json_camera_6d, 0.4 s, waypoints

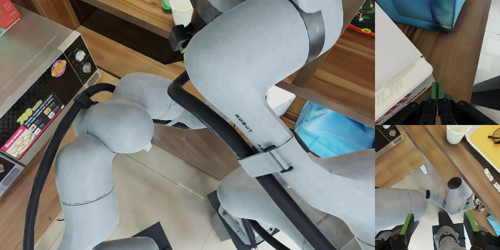R 25 -179 566, -17 4 98, 90 -40 17, 74. L 285 -18 1088, 66 41 64, -17 90 -40, 0. Camera 1037, 0 -43 -90
{"right": {"position": [0.025, -0.179, 0.566], "rotation": [-0.399, -0.916, -0.037, 0.901, -0.399, 0.172], "gripper": 0.074}, "left": {"position": [0.285, -0.018, 1.088], "rotation": [0.735, -0.156, -0.660, -0.168, 0.901, -0.400], "gripper": 0.000}}

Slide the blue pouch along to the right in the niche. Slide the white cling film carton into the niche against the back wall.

{"right": {"position": [0.025, -0.179, 0.566], "rotation": [-0.399, -0.916, -0.037, 0.901, -0.399, 0.172], "gripper": 0.075}, "left": {"position": [0.284, -0.019, 1.087], "rotation": [0.739, -0.155, -0.656, -0.165, 0.902, -0.399], "gripper": 0.000}}
